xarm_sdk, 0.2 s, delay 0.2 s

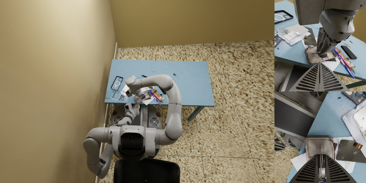R 474 -38 26, 12 -23 -97, 88 47 0, 19. L 373 -16 66, 77 -28 -57, 2 -89 45, 0. Camera -196 -41 1354, 48 3 -88, 4 -100 -1
right.set_servo_cartesian([473.5, -37.5, 26.5, 180.0, 15.1, 118.2])
right.set_gripper_position(135)
left.set_servo_cartesian([372.6, -16.3, 65.7, 141.4, -43.1, 29.7])
left.set_gripper_position(0)

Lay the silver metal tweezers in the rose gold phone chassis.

right.set_servo_cartesian([473.9, -48.8, 69.9, 179.9, 9.5, 117.2])
right.set_gripper_position(144)
left.set_servo_cartesian([372.8, -16.6, 65.9, 141.4, -43.1, 29.7])
